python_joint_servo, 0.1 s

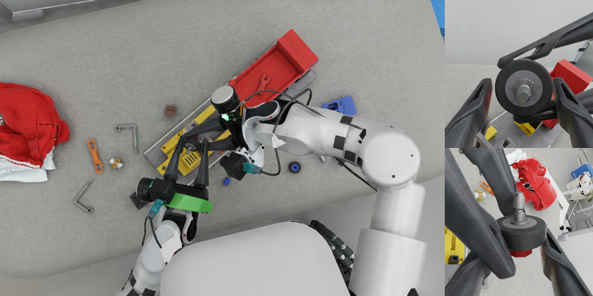R joints -92 -34 102 4 22 17 -22, 293 30 225, 2 91 -41, 65 30 70, 29. L joints -11 16 -34 -29 -28 22 14, 289 36 222, 92 -40 0, -38 -86 34, 41. Camera 204 9 1023, 9 -3 -100, -22 -97 1
right.servo_j([-1.605, -0.601, 1.777, 0.072, 0.387, 0.294, -0.384])
right.gripper.move(0.029)
left.servo_j([-0.193, 0.273, -0.597, -0.505, -0.488, 0.376, 0.247])
left.gripper.move(0.041)

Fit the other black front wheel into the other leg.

right.gripper.move(0.000)
left.servo_j([-0.114, 0.316, -0.593, -0.588, -0.477, 0.378, 0.239])
